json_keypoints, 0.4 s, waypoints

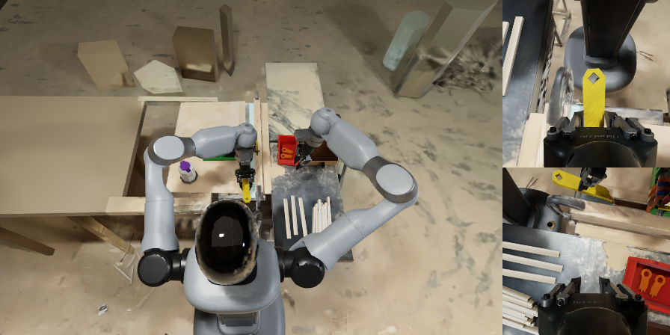R 467 -270 161, -5 21 -98, 98 18 -1, 29. L 402 -42 51, -38 -3 -92, -6 100 -1, 34. Camera -161 -40 1215, 51 -2 -86, -2 -100 2
{"right": {"points": [472.4, -294.6, 278.1, 442.9, -274.3, 161.0, 490.9, -265.5, 160.6]}, "left": {"points": [447.7, -38.6, 161.4, 400.3, -15.6, 50.3, 403.5, -69.2, 50.8]}}

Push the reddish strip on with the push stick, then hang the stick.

{"right": {"points": [472.8, -294.5, 278.5, 442.3, -274.5, 161.4, 492.5, -265.3, 161.0]}, "left": {"points": [455.6, -40.2, 163.4, 409.2, -34.5, 52.5, 410.5, -54.5, 52.7]}}
